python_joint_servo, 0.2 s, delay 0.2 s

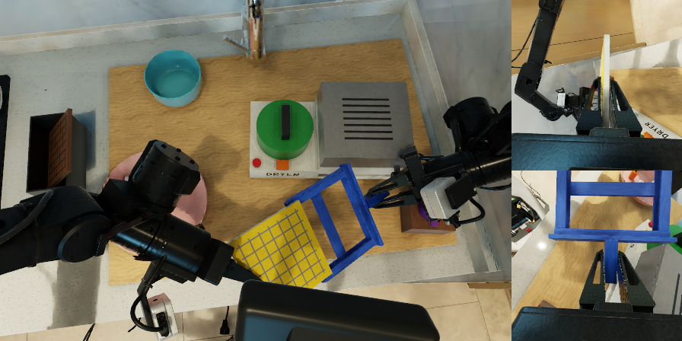R joints 11 123 -119 77 55 -135, 367 -129 133, -31 81 -49, 77 52 38, 14. L joints -38 87 -59 18 -43 155, 220 50 198, -24 -85 -47, 15 44 -88, 7. Camera 208 44 702, 30 4 -95, 13 -99 0
right.servo_j([0.190, 2.145, -2.076, 1.349, 0.964, -2.350])
right.gripper.move(0.014)
left.servo_j([-0.670, 1.510, -1.024, 0.318, -0.743, 2.701])
left.gripper.move(0.007)

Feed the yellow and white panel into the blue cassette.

right.servo_j([0.187, 2.139, -2.068, 1.341, 0.953, -2.344])
right.gripper.move(0.000)
left.servo_j([-0.660, 1.494, -1.002, 0.330, -0.732, 2.699])
left.gripper.move(0.002)
